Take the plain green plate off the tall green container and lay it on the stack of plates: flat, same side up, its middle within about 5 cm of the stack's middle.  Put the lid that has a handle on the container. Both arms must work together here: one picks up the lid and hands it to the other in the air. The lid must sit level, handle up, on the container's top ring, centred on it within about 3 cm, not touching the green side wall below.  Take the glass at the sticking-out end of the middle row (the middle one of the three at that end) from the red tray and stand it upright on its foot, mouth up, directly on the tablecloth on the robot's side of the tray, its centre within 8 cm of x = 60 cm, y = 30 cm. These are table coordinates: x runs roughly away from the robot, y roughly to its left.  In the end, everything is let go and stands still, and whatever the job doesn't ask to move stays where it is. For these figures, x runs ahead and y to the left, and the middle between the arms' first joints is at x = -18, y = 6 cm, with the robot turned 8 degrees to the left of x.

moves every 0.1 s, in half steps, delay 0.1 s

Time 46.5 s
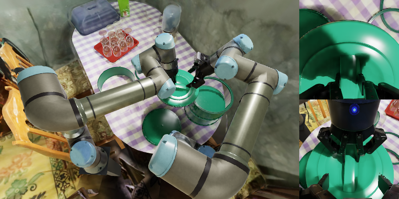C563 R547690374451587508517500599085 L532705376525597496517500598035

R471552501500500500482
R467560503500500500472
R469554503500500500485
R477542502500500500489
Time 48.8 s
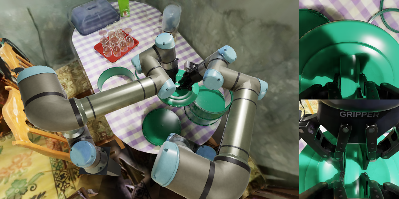C563 R539705375451587508517500599034 L532705376525597496517500598045

L492486501
L486474502
R512500500 L473446506
R525500498500502500490 L464428508
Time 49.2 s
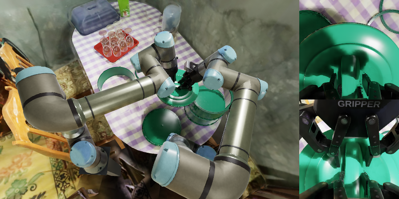C563 R539705375451587508517500599034 L530702376525597496517500598051

R558502493500506500490 L441448527492500501500
R581502489500510500490 L422484544482500501500
R603504486500510500490 L396514566472498498500
R607506487500510500490 L387516573468496495500
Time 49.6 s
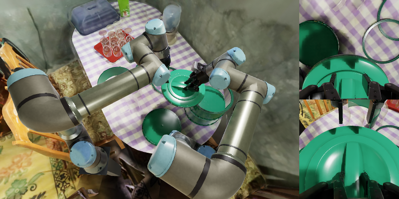C563 R552705373451587511522500598034 L517696383525596487517509598051

R611504487500510500490 L378516580467494489500
R611504487500512500490 L380514578466494484500
R609504487500510500490 L378514578466492474495
R610504485500510500490 L380514578465492468495
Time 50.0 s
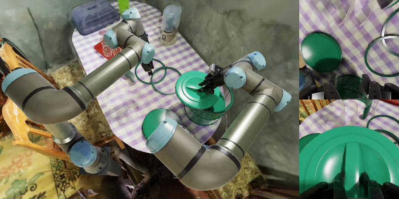C563 R570706371452587514527500596034 L498698395533590470516526595050

R605506487500510500490 L380514580468488458495
R601508488500510500490 L382514580473486455500
R566522492500506500490 L382514580480480448500
R535534496 L381514582483476445500
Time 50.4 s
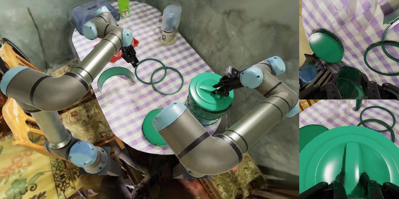C563 R588707369453586517533500594034 L477700409557571458517540590045

R507534497 L380514582491470440500
R502526498 L379514584496466439500
R498514498 L380514582506460440500
R500510500 L379514584509456443495
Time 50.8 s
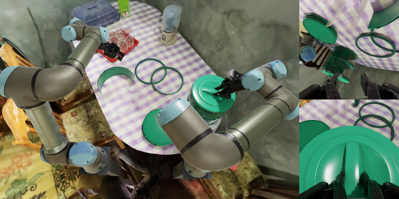C563 R591712369453586517534500594034 L455702424585541468515538591045

R498504500500500500519 L379514584516452450494
R498504498498500500519 L377514586518448452495
R498504498498500500519 L377516584520444461500
R498502498498500500514 L377516584521442467500
